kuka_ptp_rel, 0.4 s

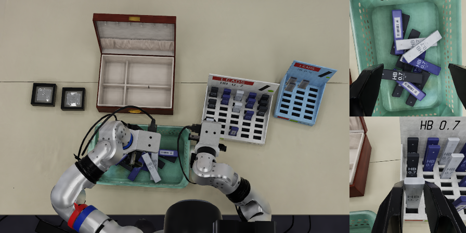R joints -42 -16 32 -21 69 41 -84, 346 -52 124, 90 -11 -43, -12 -99 0, 19. L joints -67 68 -44 -13 -14 41 -88, 261 128 130, -6 -37 -93, -99 11 2, 70. Camera 1 35 1367, 28 1 -96, 3 -100 0

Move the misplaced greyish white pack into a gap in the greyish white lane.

R: PTP_REL {A1 -6.99, A2 -4.10, A3 -11.57, A4 -2.93, A5 3.76, A6 8.69, A7 2.36}
R: GRIP(6.6)
L: GRIP(70.0)
